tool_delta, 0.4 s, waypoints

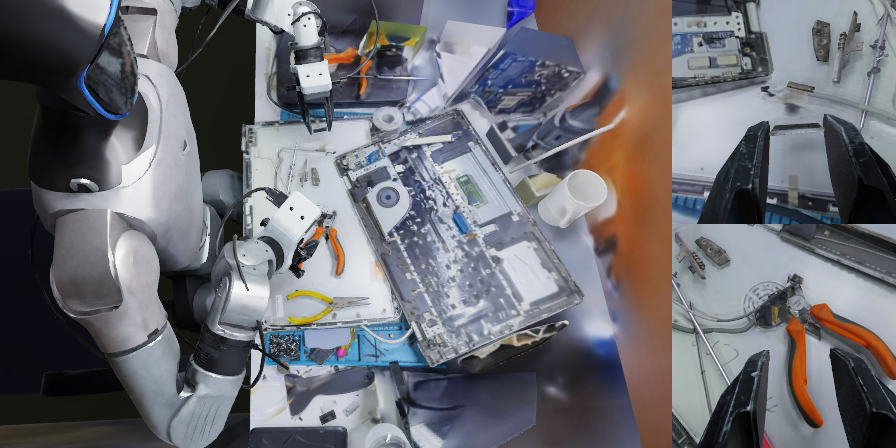R -47 648 200, 41 77 49, 76 0 -65, 32. L -29 668 409, 13 69 -71, -98 0 -18, 26. Camera 712, 0 95 32, 100 0 0

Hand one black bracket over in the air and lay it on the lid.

R500500500500500500501 L484500508500499499474
